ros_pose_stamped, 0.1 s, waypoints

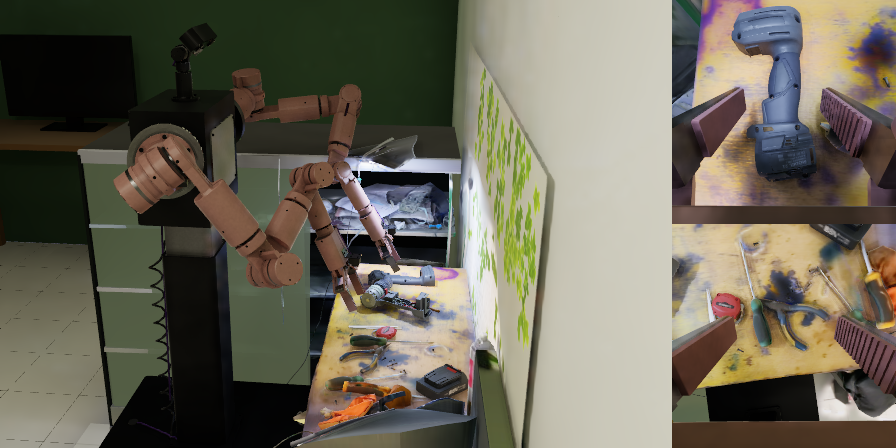R 393 -162 141, 41 -5 -91, -13 -99 0, 81. L 475 275 59, 49 5 -87, 1 -100 -5, 65. Camera 508 -1776 931, -10 93 -34, 99 10 0
right_pose: {position: {x: 0.3926, y: -0.1618, z: 0.1406}, orientation: {x: 0.975, y: -0.065, z: 0.212, w: 0.012}}
right_gripper: {position: 0.0814}
left_pose: {position: {x: 0.4753, y: 0.2754, z: 0.0593}, orientation: {x: -0.967, y: 0.001, z: -0.254, w: 0.024}}
left_gripper: {position: 0.0647}

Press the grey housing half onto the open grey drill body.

right_pose: {position: {x: 0.3926, y: -0.1620, z: 0.1405}, orientation: {x: 0.975, y: -0.067, z: 0.211, w: 0.012}}
left_pose: {position: {x: 0.4752, y: 0.2760, z: 0.0598}, orientation: {x: -0.967, y: 0.001, z: -0.255, w: 0.023}}
left_gripper: {position: 0.0649}
